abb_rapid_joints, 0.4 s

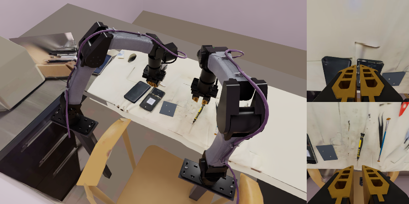R joints 26 93 74 -71 0 25, 255 -185 115, -1 0 -100, 1 -100 0, 13. L joints -39 124 97 -63 0 -38, 319 53 34, -1 1 -100, -1 -100 -1, 3. Camera -275 -204 798, 53 23 -82, 40 -92 0
T_ROB_R: MoveAbsJ [25.6,93.2,73.9,-71.2,-0.3,25.2], vmax, fine, tool0;
T_ROB_R: g_MoveTo 13.5;
T_ROB_L: MoveAbsJ [-38.8,124.1,96.5,-63.2,0.0,-38.3], vmax, fine, tool0;
T_ROB_L: g_MoveTo 2.6;

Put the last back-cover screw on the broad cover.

T_ROB_R: g_MoveTo 12.6;
T_ROB_L: MoveAbsJ [-39.1,123.8,96.1,-62.6,-0.1,-38.9], vmax, fine, tool0;
T_ROB_L: g_MoveTo 0.0;
